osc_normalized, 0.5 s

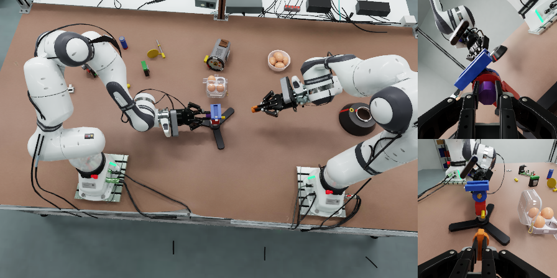R 299 -194 150, -12 87 -48, 99 10 -6, 10. L 254 37 137, 11 -99 4, -68 -10 -73, 26. Camera -302 10 1276, 36 1 -93, 6 -100 1

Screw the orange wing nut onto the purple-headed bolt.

[-0.119, 0.333, -0.007, 0.313, 0.318, -0.094, 0.99, 0.000, 0.000, 0.000, 0.000, 0.000, 0.000, 1.00]
